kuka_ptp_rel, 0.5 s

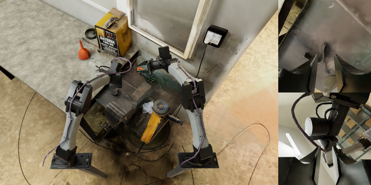R joints 17 142 123 -25 -61 94, 497 -12 272, 8 94 -34, -72 -18 -67, 23. L joints -25 137 103 -29 -8 -23, 491 127 83, 48 -6 -88, -1 -100 6, 32. Camera -148 -18 1065, 51 -1 -86, 0 -100 0

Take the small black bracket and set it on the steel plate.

R: PTP_REL {A1 -0.01, A2 -0.09, A3 0.26, A4 -0.03, A5 0.17, A6 0.15}
R: GRIP(23.2)
L: PTP_REL {A1 -0.16, A2 -0.31, A3 -0.04, A4 0.18, A5 -0.21, A6 -0.07}
L: GRIP(31.7)
